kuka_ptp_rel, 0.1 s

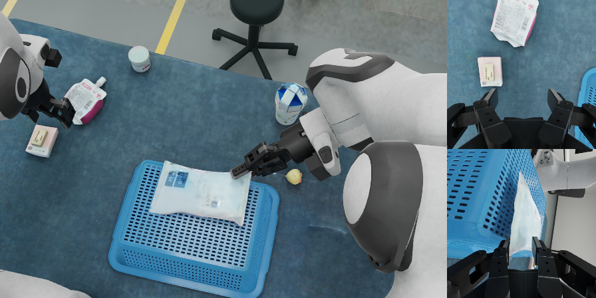R joints -9 23 14 -129 49 103 74, 370 -28 140, -52 74 -42, -22 36 91, 28. L joints 2 -9 20 -153 3 144 -27, 382 399 158, 0 -3 -100, 3 -100 3, 67. Camera 18 -76 1033, 40 10 -91, 24 -97 0

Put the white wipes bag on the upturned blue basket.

R: PTP_REL {A1 -0.49, A2 0.41, A3 -0.52, A4 1.00, A5 -0.82, A6 -0.72, A7 0.08}
L: PTP_REL {A1 0.38, A2 1.44, A3 0.86, A4 0.64, A5 -0.76, A6 0.73, A7 2.10}
